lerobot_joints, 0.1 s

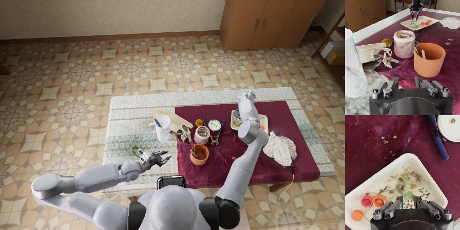R joints -134 -60 44 41 22 37 -46, 645 -543 52, 16 -20 -97, 79 62 0, 22. L joints -33 -21 83 -140 -85 20 -21, 368 1 148, 47 -67 -57, -82 -57 0, 35. Camera -97 5 1281, 55 -3 -83, -7 -100 0
{"right_j1.pos": -133.8, "right_j2.pos": -59.7, "right_j3.pos": 44.0, "right_j4.pos": 41.5, "right_j5.pos": 21.7, "right_j6.pos": 37.0, "right_j7.pos": -45.6, "right_grip.pos": 24, "left_j1.pos": -32.7, "left_j2.pos": -21.4, "left_j3.pos": 83.5, "left_j4.pos": -139.9, "left_j5.pos": -85.2, "left_j6.pos": 19.9, "left_j7.pos": -20.6, "left_grip.pos": 39}

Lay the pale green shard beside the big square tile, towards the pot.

{"right_j1.pos": -121.5, "right_j2.pos": -55.8, "right_j3.pos": 39.9, "right_j4.pos": 61.7, "right_j5.pos": 9.9, "right_j6.pos": 32.7, "right_j7.pos": -36.9, "right_grip.pos": 0, "left_j1.pos": -32.7, "left_j2.pos": -21.4, "left_j3.pos": 83.5, "left_j4.pos": -139.9, "left_j5.pos": -85.2, "left_j6.pos": 19.9, "left_j7.pos": -20.6, "left_grip.pos": 40}
